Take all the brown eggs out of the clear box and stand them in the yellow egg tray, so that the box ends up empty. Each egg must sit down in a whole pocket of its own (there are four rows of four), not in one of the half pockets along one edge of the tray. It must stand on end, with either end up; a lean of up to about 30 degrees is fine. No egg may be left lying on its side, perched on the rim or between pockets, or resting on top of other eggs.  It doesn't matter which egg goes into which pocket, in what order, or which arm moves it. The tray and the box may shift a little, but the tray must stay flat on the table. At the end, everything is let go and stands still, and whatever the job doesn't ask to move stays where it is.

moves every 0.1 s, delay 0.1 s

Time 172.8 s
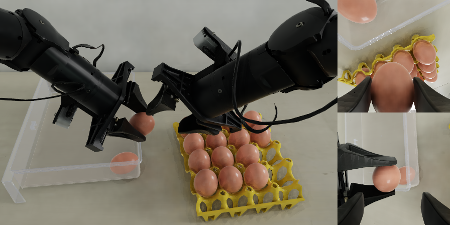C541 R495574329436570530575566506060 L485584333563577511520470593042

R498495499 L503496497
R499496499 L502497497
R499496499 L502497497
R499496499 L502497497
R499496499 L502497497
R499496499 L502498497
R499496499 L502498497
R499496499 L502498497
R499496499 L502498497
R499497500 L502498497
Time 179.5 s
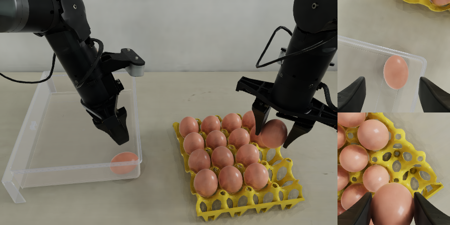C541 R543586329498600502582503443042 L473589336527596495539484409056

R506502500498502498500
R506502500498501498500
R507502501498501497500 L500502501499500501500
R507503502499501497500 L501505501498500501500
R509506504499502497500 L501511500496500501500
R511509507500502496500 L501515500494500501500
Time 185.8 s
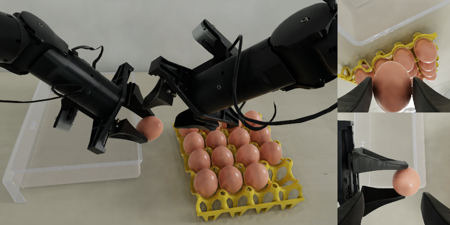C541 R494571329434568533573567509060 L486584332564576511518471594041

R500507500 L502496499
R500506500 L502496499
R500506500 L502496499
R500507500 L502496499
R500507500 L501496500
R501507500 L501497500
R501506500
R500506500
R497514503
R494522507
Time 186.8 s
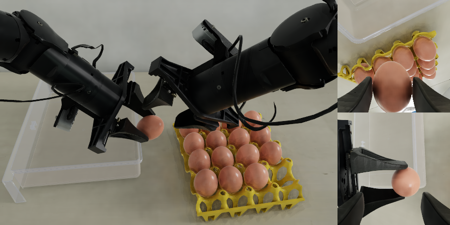C541 R494571329434568533573567509060 L486583332564576511518471594041

R491530511
R489533513
R486527512
R484520512
R486512510
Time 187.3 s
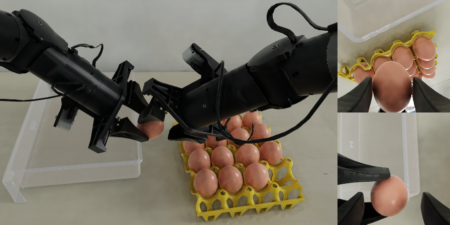C541 R491581332435569532574567507060 L486583332565575512517471594041

R489509507
R493506505500499501495
R496504504500499500495
R498502503500500500490
R498501503500500500490
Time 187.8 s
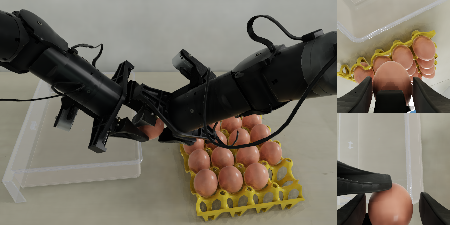C541 R487585333435569532574567508054 L486583332565575512517471594041

R498501502500500500490
R498501502500500500490
R499502502500500500490
R499502502500500500490
R499502502500500500495
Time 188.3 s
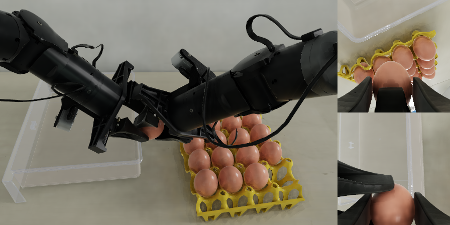C541 R487585334435568532574567508042 L486583332565575512517470594041

R500502502499500500495
R499502502499500500495 L500500500500500500515
R499502502499500500505 L499499500500500500515
R503502501 L495498500500500500509
R507501499 L492497501
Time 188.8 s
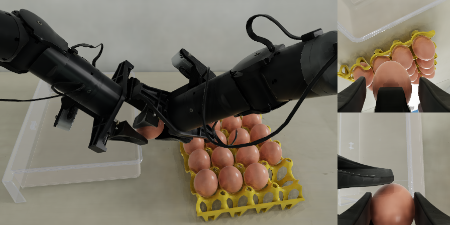C541 R487584334434568532574567508042 L486583332565575512517470594055

R518500497 L482495501500501502500
R528497494499501499500 L473493501501503503500
R536496491495504496500 L467492501507510509500
R539497488492506493500 L465491502513517514500
R545501485487510488500 L464489504521527521540
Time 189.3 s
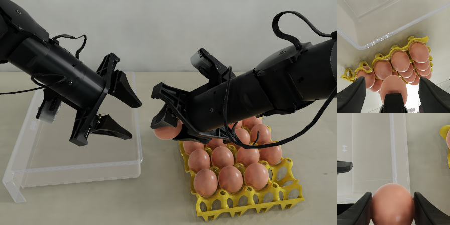C541 R495584333437570534575565505042 L480580333563577513519469593056

R550505483483513485500 L463488506527533526540
R554507482481516482500 L462487507530536530528
R558507481480517481500 L461487508531538532509
R559506482480518480500 L461487509532538533500
R559504484481518480500 L462486510533539533500
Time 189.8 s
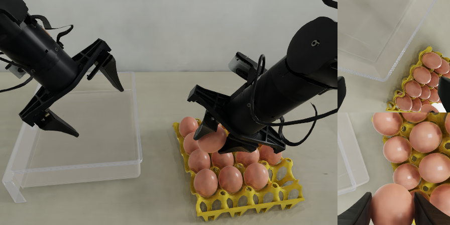C541 R514585326458587526586547480042 L465575335541589519566457562098

R559502485481518480500 L462487510533538533500
R560502485482518480500 L462488510533538533500
R555501485483517481500 L466489510530535530500
R550501487485515483500 L470489510527532527500
R537501490489511487500 L478491509520523520500
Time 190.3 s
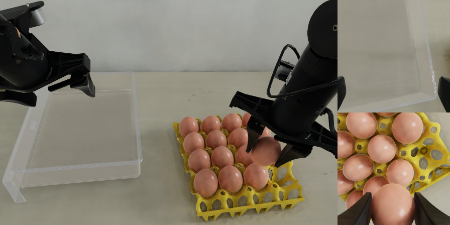C541 R536586320487599509586516451042 L451569337518588544598479501098

R526502494492508491500 L484494508514515514500
R516502497495504494500 L490497506507508508500
R510502499496503496500 L494499504504504505500
R507502500497502497500 L495499502502502503500
R507502500498502497500 L496500502
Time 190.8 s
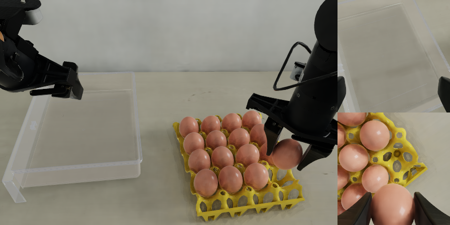C541 R545586318497600502582503443042 L446567339514582555597498478098

R507502500498501497500 L496500502
R506502500498501497500 L496500502
R506502500498501498500 L496500502
R506502500498501498500 L496500503
R506502500498501498500 L496500503
R506502500498502498500 L496500502
R506502500498502498500 L496500503
R506502500498501497500 L496500503
R506502500498501497500 L496500502
R505502500498501498500 L496500502
R505502500498501498500 L496500503
R507504502498501497500 L496500503
R509506504499502497500 L496500502
R512512510500502497500 L496500502
R515517515502502496500 L496500503
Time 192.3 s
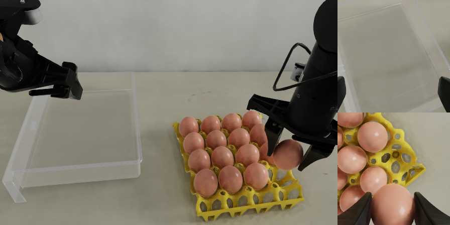C541 R545587318498600501582502442042 L446567339514582555597498477098

R514522514502502496500 L497500503
R512525511502501497500 L497500502
R510526505 L497500502
R508526503 L497500502
R507522501 L497500503
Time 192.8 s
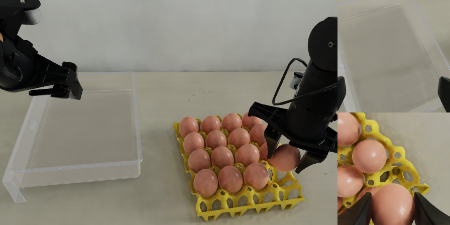C541 R548594322500600504581503441042 L446567339514582555597498477098

R506519501 L497500503
R506515500 L497500502
R506512500 L497500502
R506509500498500498514 L497500502
R506507499498500498510 L497500502
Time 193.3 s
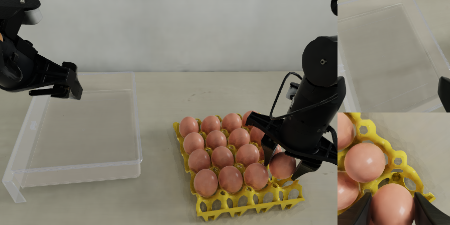C541 R548599323500600505581503441045 L446567339514582555597498477098

R506506499499500498505 L497500503
R506505500 L497500502
R506505499 L497501502
R506505499498500498500 L498501501
R506499498498500497500 L498501501
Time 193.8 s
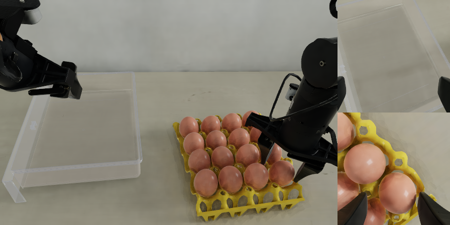C541 R548600323500600505581503441053 L446567339514582556597499477098

R506492498498500497500 L498501501
R505477499500498497500 L498500501
R502462500502495498500 L498500501
R497456501507484497500 L498500501
R492458501511474496500 L498500501
R486460502516463494540 L498501501
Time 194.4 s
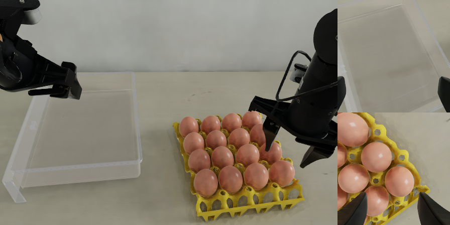C541 R547588323499599511586506449053 L446567339514582556597499477098

R483460503519457493540
R482461503521454493532
R481461505523453493512
R483465506521457494500
R483468505519462495500
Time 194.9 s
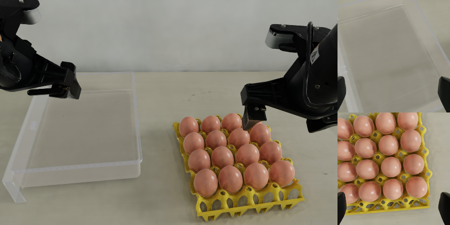C541 R539571324490593535599507510098 L445567339514582556597500477098

R487478503513473496500
R491487502509482498500
R496495501504492499500
R498498501502497500500
hold
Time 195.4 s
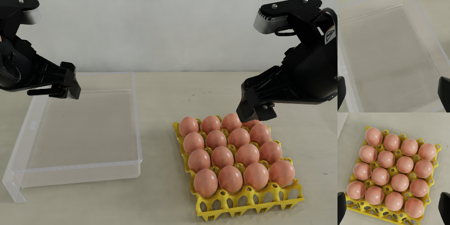C541 R534564325480587545591499542098 L445567339514582556597500477098

hold
hold
hold
hold
hold
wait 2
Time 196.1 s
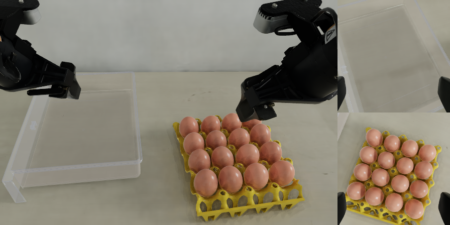C541 R534563325479587545590499543098 L445567339514582556597500477098

hold
hold
hold
hold
hold
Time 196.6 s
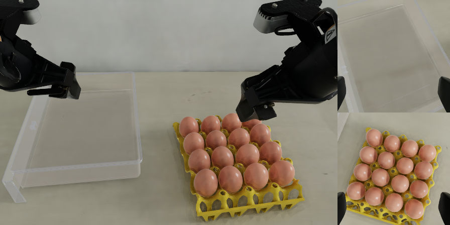C541 R534563325479587545590499543098 L445567339514582556597500477098

hold
hold
hold
hold
hold
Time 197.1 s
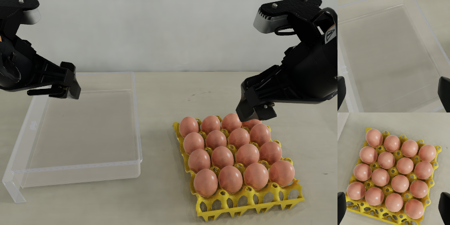C541 R534563325479587545590499543098 L445567339514582556597500477098

done
